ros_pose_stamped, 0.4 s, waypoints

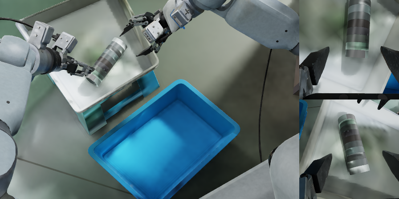R 552 29 389, 17 71 -68, 84 25 47, 74. L 571 176 370, 10 -46 -88, -83 -52 19, 74. Camera 113 201 1380, 26 -14 -96, -47 -88 0
right_pose: {position: {x: 0.5522, y: 0.0295, z: 0.3894}, orientation: {x: -0.480, y: -0.780, z: -0.380, w: 0.125}}
right_gripper: {position: 0.0745}
left_pose: {position: {x: 0.5706, y: 0.1762, z: 0.3701}, orientation: {x: 0.859, y: -0.450, z: 0.154, w: 0.189}}
left_gripper: {position: 0.0740}

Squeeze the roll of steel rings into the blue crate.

right_pose: {position: {x: 0.6113, y: 0.0499, z: 0.3726}, orientation: {x: -0.462, y: -0.843, z: -0.242, w: 0.130}}
right_gripper: {position: 0.0744}
left_pose: {position: {x: 0.5491, y: 0.1640, z: 0.3732}, orientation: {x: 0.858, y: -0.502, z: 0.054, w: 0.096}}
left_gripper: {position: 0.0737}
